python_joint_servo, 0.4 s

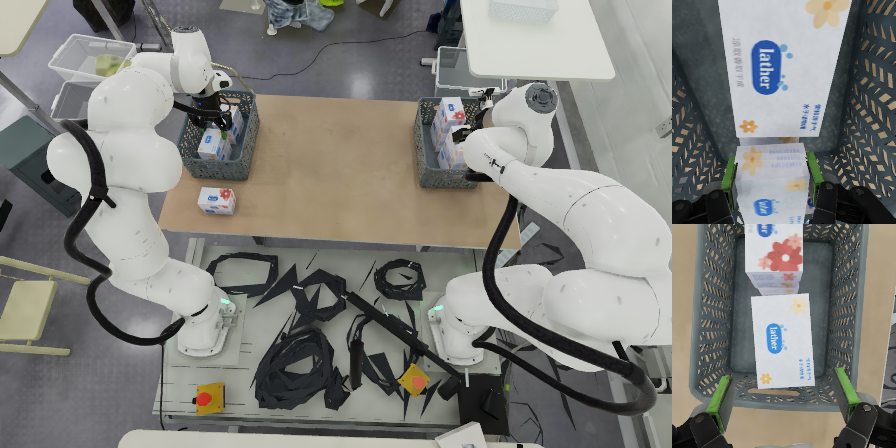R joints 12 -32 -12 -152 -6 144 -3, 467 -404 208, 41 6 -91, 16 -99 0, 82. L joints -16 12 16 -111 -1 108 8, 535 413 105, -23 3 -97, -13 -99 0, 55. Camera -221 -24 1069, 42 2 -91, 4 -100 0
right.servo_j([0.214, -0.554, -0.214, -2.648, -0.102, 2.510, -0.053])
right.gripper.move(0.082)
left.servo_j([-0.277, 0.204, 0.278, -1.929, -0.015, 1.889, 0.144])
left.gripper.move(0.055)

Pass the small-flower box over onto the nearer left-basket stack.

right.servo_j([0.215, -0.551, -0.218, -2.656, -0.102, 2.518, -0.055])
left.servo_j([-0.271, 0.213, 0.275, -1.952, -0.019, 1.922, 0.149])
left.gripper.move(0.016)
